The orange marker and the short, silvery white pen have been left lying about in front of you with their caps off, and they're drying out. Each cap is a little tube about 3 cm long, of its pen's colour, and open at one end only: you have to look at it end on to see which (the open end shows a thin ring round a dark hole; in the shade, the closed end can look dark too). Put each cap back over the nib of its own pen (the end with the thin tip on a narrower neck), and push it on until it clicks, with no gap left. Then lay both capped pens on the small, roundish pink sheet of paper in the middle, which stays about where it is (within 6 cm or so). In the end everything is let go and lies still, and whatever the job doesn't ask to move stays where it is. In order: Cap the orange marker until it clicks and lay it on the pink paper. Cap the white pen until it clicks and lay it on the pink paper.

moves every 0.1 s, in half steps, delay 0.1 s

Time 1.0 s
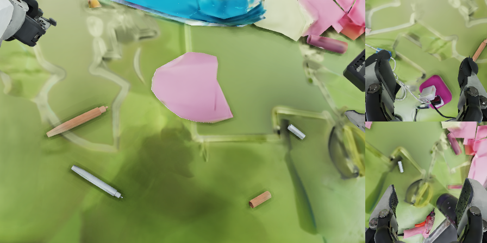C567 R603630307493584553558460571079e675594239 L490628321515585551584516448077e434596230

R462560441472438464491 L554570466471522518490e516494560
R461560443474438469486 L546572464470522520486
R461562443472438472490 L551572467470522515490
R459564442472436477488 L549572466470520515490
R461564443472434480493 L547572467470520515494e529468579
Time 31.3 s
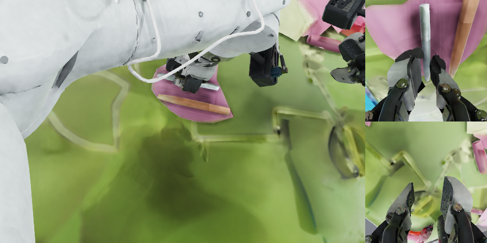C567 R605646324479597515557499582036e656536265 L551673323500600500491500400007e489582284

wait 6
L500500500500500500515
L500500500500500500515
L500500500500500500511
hold
hold
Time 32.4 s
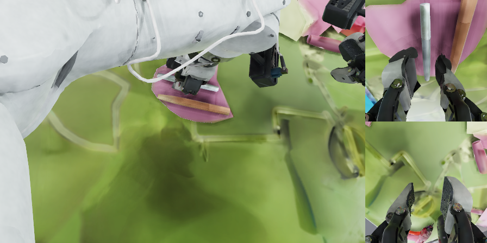C567 R605646324479597515557499582036e656536265 L551673323500600500491500400021e488581284

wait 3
L500498500
L500486500498500499510
L499474502499500497510
L502450504500500488521
L505432503498500478516
L504412505497500464513
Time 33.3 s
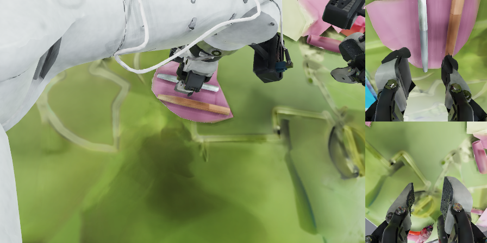C567 R605646324479597515557499582036e656536265 L551667322506600498490499400040e483579284

L505402503498500455506
L501412505498498455500
L503424502497500457500
L500450500496500470500
L499468502498498480500
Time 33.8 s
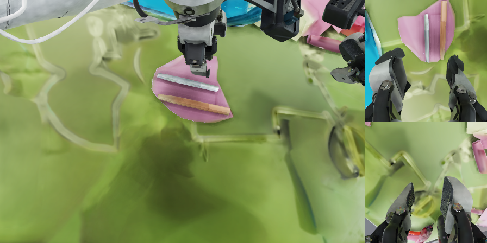C567 R605646324479597515557499582036e656536265 L552646323541591495490499401050e465574280

L503486499499500490500
L500496500
hold
hold
hold
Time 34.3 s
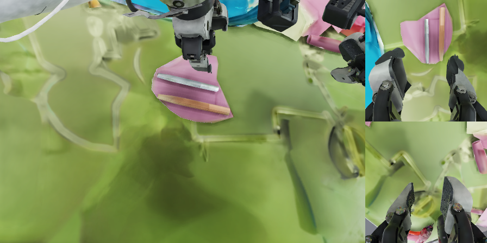C567 R605646324479597515557499582036e656536265 L552643323547588494490499400050e461574278

hold
hold
hold
hold
hold
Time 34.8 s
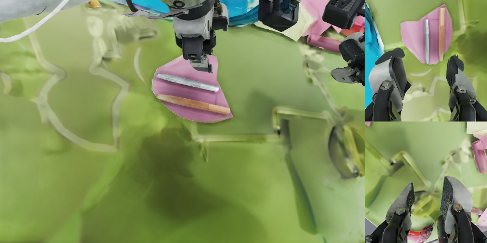C567 R605646324479597515557499582036e656536265 L552643323547588494490499401050e461574278

hold
hold
hold
hold
hold
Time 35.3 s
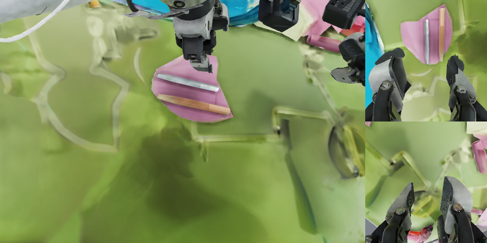C567 R605646324479597515557499582036e656536265 L552643323547588494490499401050e461574278

done
